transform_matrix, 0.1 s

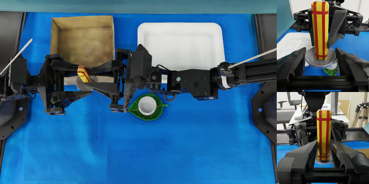R 31 127 231, 6 100 -3, 100 -6 -1, 20. L 32 138 209, 11 -99 0, -99 -11 0, 53. Camera -167 5 798, 28 0 -96, 2 -100 0
right matrix: 0.007 0.998 0.060 0.031 0.028 -0.061 0.998 0.127 1.000 -0.005 -0.029 0.231; gripper: 0.020
left matrix: -0.004 -0.994 0.107 0.032 -0.002 -0.107 -0.994 0.138 1.000 -0.004 -0.001 0.209; gripper: 0.053

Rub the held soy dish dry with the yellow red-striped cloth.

right matrix: 0.008 0.998 0.060 0.032 0.030 -0.060 0.998 0.138 1.000 -0.006 -0.031 0.230; gripper: 0.000
left matrix: -0.006 -0.994 0.105 0.032 0.002 -0.105 -0.994 0.138 1.000 -0.005 0.003 0.211; gripper: 0.013
